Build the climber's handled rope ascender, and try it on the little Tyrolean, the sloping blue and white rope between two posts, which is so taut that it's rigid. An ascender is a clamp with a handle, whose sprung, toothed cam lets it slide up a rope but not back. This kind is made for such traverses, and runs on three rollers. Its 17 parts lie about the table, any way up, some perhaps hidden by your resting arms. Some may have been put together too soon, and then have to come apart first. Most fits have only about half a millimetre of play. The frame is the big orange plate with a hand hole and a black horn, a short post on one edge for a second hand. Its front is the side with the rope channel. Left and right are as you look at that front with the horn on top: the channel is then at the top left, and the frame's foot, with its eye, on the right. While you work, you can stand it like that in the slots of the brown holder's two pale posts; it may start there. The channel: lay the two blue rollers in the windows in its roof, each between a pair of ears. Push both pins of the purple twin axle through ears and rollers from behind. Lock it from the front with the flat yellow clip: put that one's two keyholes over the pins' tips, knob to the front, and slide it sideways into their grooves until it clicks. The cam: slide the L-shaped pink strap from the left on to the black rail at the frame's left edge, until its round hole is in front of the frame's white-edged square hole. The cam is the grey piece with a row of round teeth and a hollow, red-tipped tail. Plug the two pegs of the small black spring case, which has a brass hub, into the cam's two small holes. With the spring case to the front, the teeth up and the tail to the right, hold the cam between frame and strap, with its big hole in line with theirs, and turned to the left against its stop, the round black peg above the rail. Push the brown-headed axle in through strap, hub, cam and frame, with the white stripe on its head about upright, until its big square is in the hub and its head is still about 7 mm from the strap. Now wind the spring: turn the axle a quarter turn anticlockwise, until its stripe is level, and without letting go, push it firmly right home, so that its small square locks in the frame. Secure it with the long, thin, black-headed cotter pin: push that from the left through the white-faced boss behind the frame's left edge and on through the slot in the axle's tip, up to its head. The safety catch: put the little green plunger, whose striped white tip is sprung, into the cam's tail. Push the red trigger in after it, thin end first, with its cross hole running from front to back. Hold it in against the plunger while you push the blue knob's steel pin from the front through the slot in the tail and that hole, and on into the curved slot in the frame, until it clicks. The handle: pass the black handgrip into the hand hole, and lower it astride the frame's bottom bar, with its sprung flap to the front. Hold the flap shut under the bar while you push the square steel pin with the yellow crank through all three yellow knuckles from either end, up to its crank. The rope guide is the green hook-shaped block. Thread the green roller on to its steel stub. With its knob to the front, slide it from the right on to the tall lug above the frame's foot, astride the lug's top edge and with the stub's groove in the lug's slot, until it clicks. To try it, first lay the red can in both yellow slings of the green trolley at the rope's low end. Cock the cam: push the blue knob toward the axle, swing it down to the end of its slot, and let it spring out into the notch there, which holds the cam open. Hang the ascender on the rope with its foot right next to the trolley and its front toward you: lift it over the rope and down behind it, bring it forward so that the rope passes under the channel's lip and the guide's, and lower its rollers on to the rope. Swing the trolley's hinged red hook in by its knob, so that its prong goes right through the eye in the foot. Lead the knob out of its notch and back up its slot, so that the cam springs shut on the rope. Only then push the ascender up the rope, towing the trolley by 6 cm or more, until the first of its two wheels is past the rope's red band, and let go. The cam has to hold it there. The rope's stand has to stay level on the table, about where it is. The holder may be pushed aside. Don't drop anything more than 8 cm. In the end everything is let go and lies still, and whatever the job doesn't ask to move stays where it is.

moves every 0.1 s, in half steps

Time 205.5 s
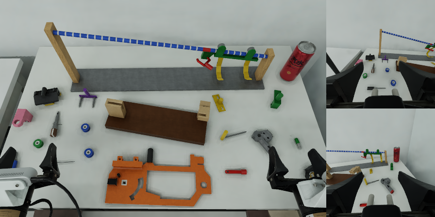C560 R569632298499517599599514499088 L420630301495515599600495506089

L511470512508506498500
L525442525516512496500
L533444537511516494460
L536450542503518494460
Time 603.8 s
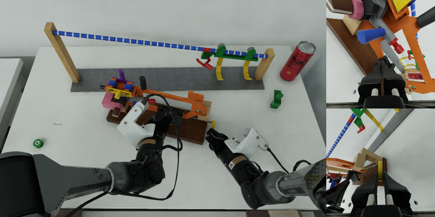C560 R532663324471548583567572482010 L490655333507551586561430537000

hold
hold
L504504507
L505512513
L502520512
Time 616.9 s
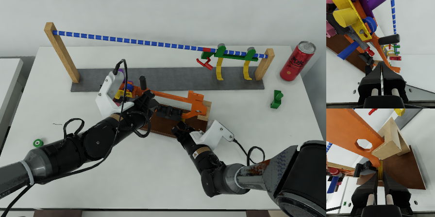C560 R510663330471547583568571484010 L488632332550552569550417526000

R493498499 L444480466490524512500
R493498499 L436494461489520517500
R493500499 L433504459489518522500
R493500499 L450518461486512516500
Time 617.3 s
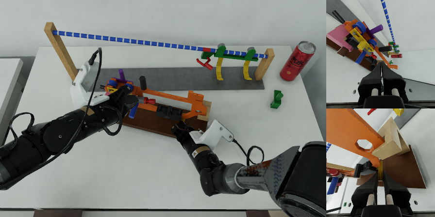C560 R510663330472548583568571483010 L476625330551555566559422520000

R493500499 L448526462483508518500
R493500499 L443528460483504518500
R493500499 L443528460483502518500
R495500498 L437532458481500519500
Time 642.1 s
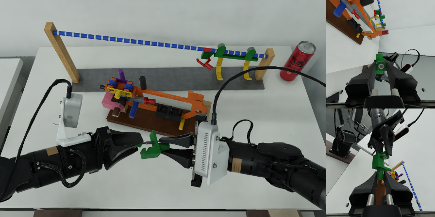C560 R497618296405521524506437577015 L483611297582540541538408512025

R495494491 L509508486496506500500
R495494491 L509506486496506500490
R495494491 L509506486496506500490
R497494490 L507508483496508500504
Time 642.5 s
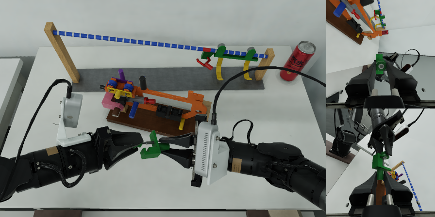C560 R497618296405521524506437577015 L483611297582540541538408512025

R495494491 L506508481494510501500
R495494491 L504508482494510501490
R495494491 L502506483496510500490
R498494492 L501504486496508500504
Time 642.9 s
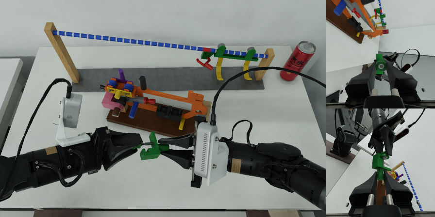C560 R496619296405521524506437578015 L483611296583540539538408513025

R499494494 L501504488497508499500
R498494496 L499504489498506501490
R498496496 L498504492498506501490
L498504492498506501504
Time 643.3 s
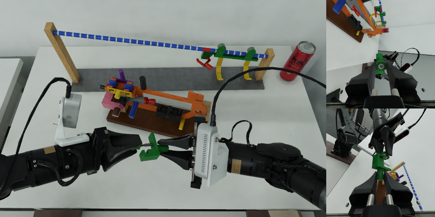C560 R496618295405520523505437578015 L483611296584540537538408513025

L497504495
L497504495500504500490
L496504497
L496504497500502500504
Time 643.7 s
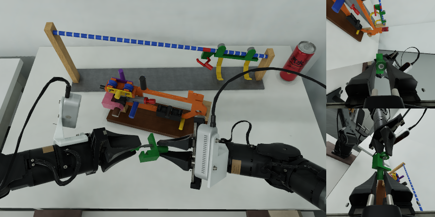C560 R496618294404520522505437577015 L483611295584540536538408512025

L496506497
R502500504 L496504500500500500490
R502500504 L495504503
R503500505 L496504502500500500504
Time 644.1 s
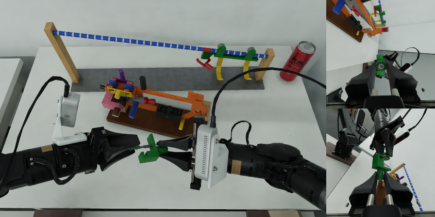C560 R496618294404519521505437577015 L482611296584540536538408512025

R503502505 L499504498
R504502507 L500504496498500501490
R504502507 L500504496
R504502507 L500504496498500501504
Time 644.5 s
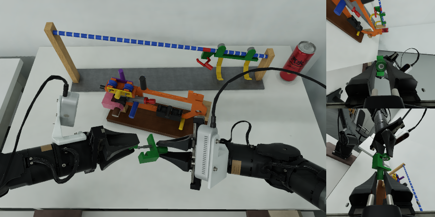C560 R496618294404519521504437577015 L482611296584540537538408512025

R503502505 L500504496
R502502504 L501504497500502500490
R502502504 L499504498
R502502504 L499504498500502500504
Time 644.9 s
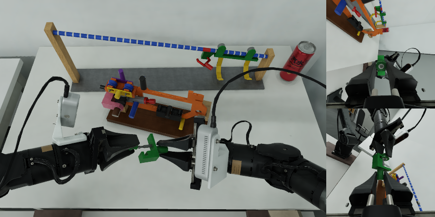C560 R496618294404519521505437577015 L482612296584540537538408512025

hold
L500498500499500498490
hold
L500498500500500500504
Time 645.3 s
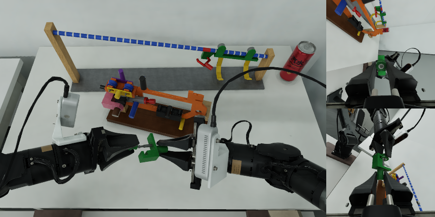C560 R496617294404519522505437577015 L482612296584540537538408512025

hold
L500500500500500500490
hold
L501500502500500500504
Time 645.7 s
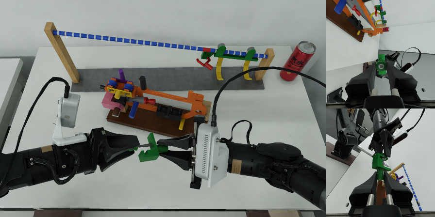C560 R496617294404519522505437577015 L482612295584540536538408512025

hold
L500498500500500500490
hold
L500498500500500500504
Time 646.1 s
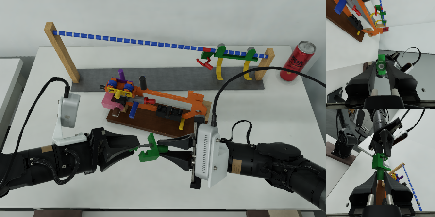C560 R496617294404519522505437577015 L482612295584540536538408512025

hold
L500498500500500500490
L502498499
L501496497501498502504
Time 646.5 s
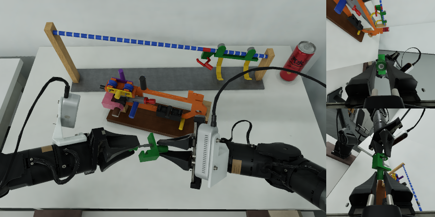C560 R496617294404519522505437577015 L482612295584540536538408512025

L502494495
L501496497501498502490
L501496497
L502496495503500501504
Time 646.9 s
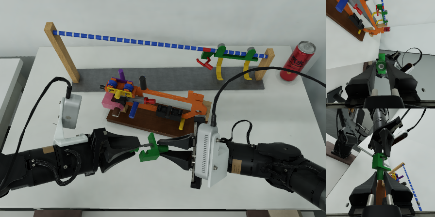C560 R496618295404520522505437577015 L482612295584542536539409515025

L502494495
L502494495503502501490
L500494496
L500494496503502501504
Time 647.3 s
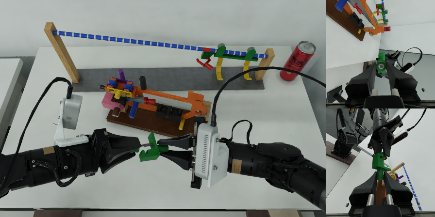C560 R496618295405520522505437577015 L483612294584542535539409515025

L499496498
L499496498504500500490
L499496498
L500496500503500501504
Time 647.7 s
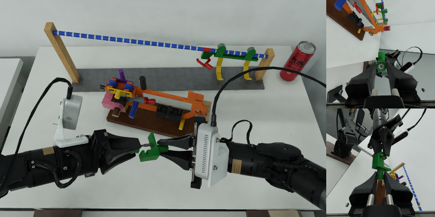C560 R496618295404519522505437577015 L483612294584542535540409514025

hold
L499498503502498499490
hold
L499500503502498499504
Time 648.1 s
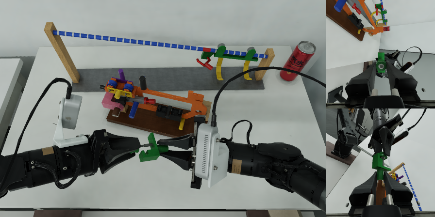C560 R496618295404519522505437577015 L482611294584542535540409513025

hold
L500502500500500500490
hold
L499502498498500501504
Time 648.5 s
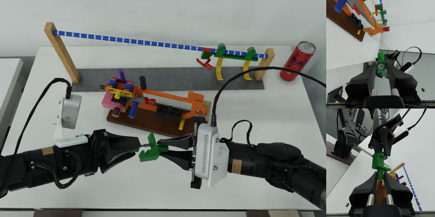C560 R496618295404519522505437577015 L482611294584542536540409513025

hold
L499502498497500499490
L499504498
L499504498500500500504
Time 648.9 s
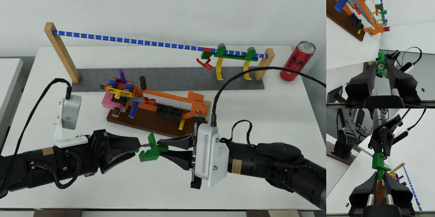C560 R496618295404519522505437577015 L482612294584542536540409513025

L500502500
L500500500500500500490
hold
L500498500500500500504
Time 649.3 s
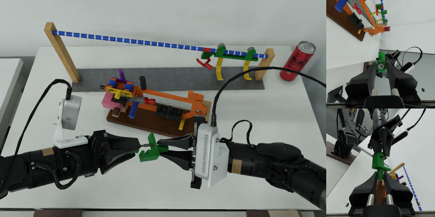C560 R496618295404519522505437577015 L482612294584542536540409513025

L500498500
L500498500500500500490
hold
L500498500500500500504
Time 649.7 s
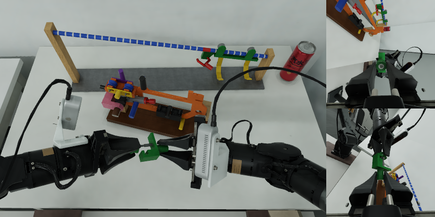C560 R496618295404519522505437577015 L482612294584542536540409513025

L501500502
L502500504500500500490
L504500503
L504500503502500499504
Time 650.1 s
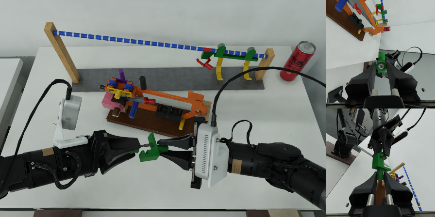C560 R496618295404519522505437577015 L482612294584542536540409513025

L504500503
L505502502500500500490
L504504503
L504504503500500500504
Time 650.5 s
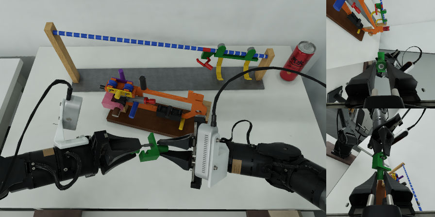C560 R496618295404519522505437577015 L483612294584541535539409513025

L502504504
L502504504500500500490
L502504504
L502504504498500501504
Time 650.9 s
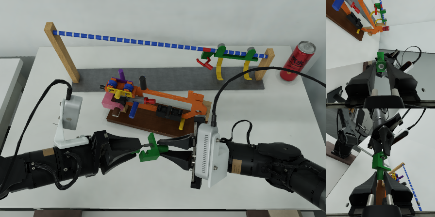C560 R496618295404519522505437577015 L483611294584541535539409512025

L502506504
L499504503498498501490
hold
L500502500500500500504
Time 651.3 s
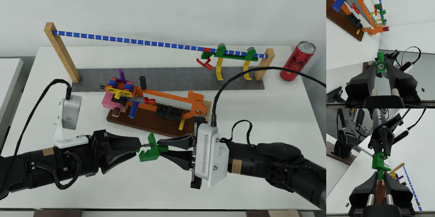C560 R496618295404519522505437577015 L483611294584541536539409512025

hold
L500502500501500502490
L502502499
L500502500500500500504
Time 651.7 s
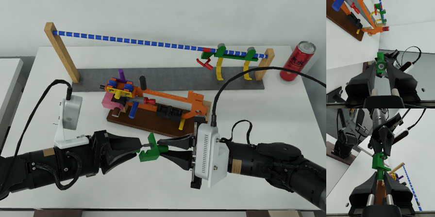C560 R496618295404519522505437577015 L483611294584541536539409512025

hold
L498502501500500500490
hold
L500500500500500500504
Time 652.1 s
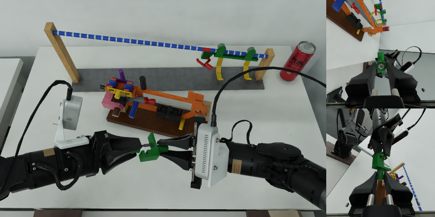C560 R496618295404519522505437577015 L483611294584541536539409512025

hold
L500500500500500500490
L500498500
L499498503498500501504
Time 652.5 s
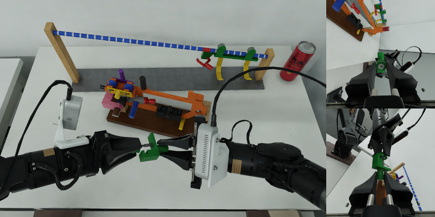C560 R496618295404519522505437577015 L483612294584541536539409512025

L498498505
L499498507498498501490
L503496505
L505496504502500499504
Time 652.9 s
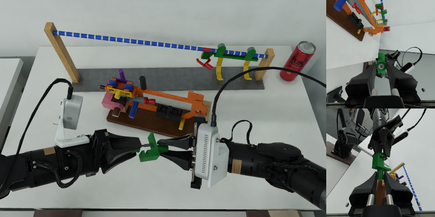C560 R496618295404519522505437577015 L483612294584542536539409514025

L505496504
L505496504503500501490
L505498504
L505498504502498499504
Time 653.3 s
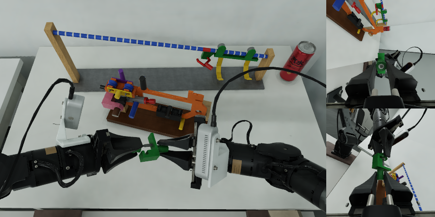C560 R496618295404520522505437577015 L483612295584542535540409513025

L504498503
L505498502500500500490
L504498503
L503498501500500500504
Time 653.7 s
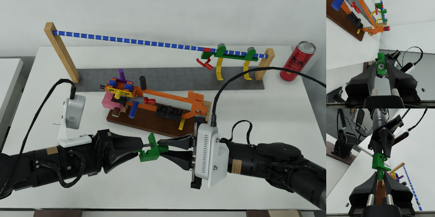C560 R496618295404520522505437577015 L484612295584542535540409513025

hold
L503498501500500500490
hold
L501498502500500500504
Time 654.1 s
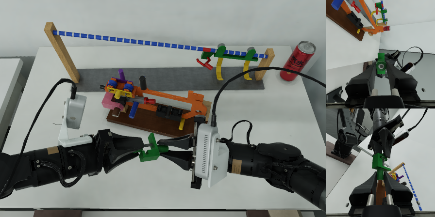C560 R496618295404520522505437577015 L484612295584542535540409513025

hold
L500498500502500499490
L504498507502496499490
L507498512504494498504
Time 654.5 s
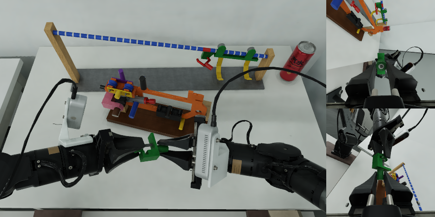C560 R496618295404519522505437577015 L485612295584542535540409513025

L509500513504494498500
L509502513502496499490
L509504513
L508504511503496501504
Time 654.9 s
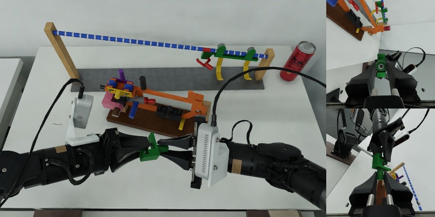C560 R496618295404519522505437577015 L487613296584542535539409514025

L509504513
L510504511504496500490
L511506508502498499490
L509508504503500501504
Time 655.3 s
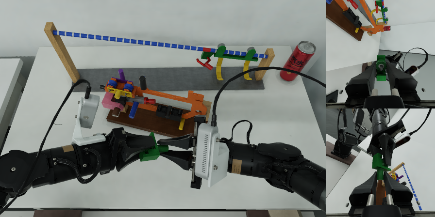C560 R496618295405519522505437577015 L489614296584542535539409514025

L507506501501502502500
L503504501503502501490
L501504497
L501504497501502502504
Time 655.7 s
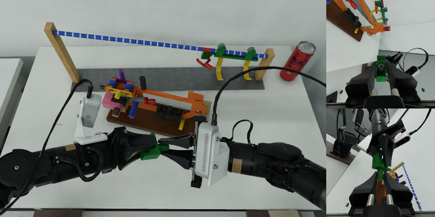C560 R496618295405520523506437577015 L490615297584541536539409514025

R498500496 L500504496
R498500496 L500504496501502502490
R498500496 L500504496
R498500496 L500504496501502502504
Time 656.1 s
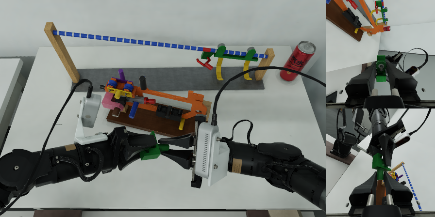C560 R496618295405520523506437577015 L490615297584541536539409514025

R498500496 L500504496
R498500496 L501502497501502502490
L501504497
L501502497500502500504
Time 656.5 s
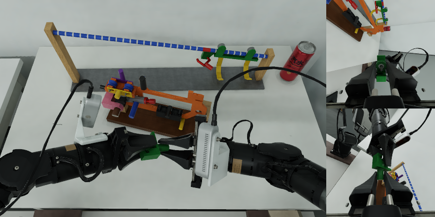C560 R496618295405520523506437577015 L490615297584542536539409514025

hold
L501502497500502500490
hold
L501500497497500499504
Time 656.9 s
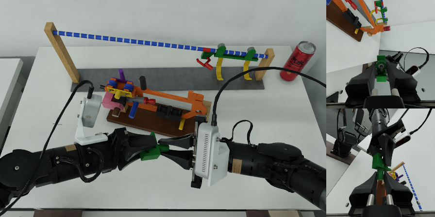C560 R496618295405520523506437578015 L490615297584542536540409513025

L499500503
L498498505500498500490
L498498505500498500514
L500498504500498500514
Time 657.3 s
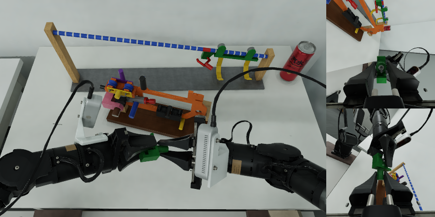C560 R496618295404520522505437578015 L490615297584542535540409513029

L499498503500498500509
R507504517499508498490 L497494504
R509506520498510496490 L497494504
R508506519498508496490 L497494504
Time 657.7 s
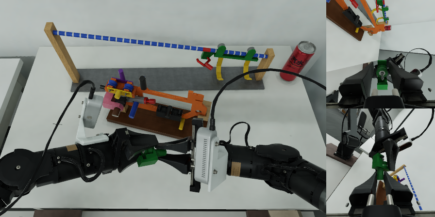C560 R495617293404519520503436577015 L490616297584543535540410514037

R507504517499508498490 L485494485498504501500
R505502509 L472492465495512503500
R503500505 L461486478499504503500
L454480495506496503500
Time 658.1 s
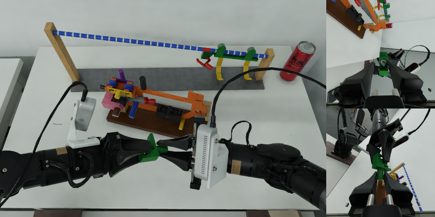C560 R496618294404519522505437577015 L486615294584544532542410514038

L453492518510486511500
L453506527509486518500
L449518532508484523500
L444524534507484526500
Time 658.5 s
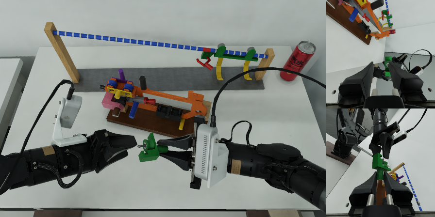C560 R496618295404519522505437577015 L479616296577550539549414513038

L422528546509476534500
L404532553509470543500
L381530561509462547500
L364528563510456549500
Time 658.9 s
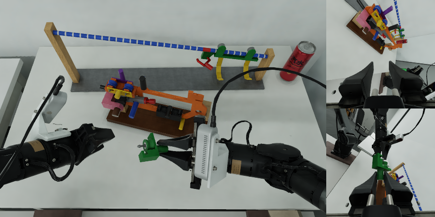C560 R496618295404519522505437577015 L464622303558564549565427518038

L354518562512452548500
L349510562514450547500
L362506560520454542500
L373504560524458537500
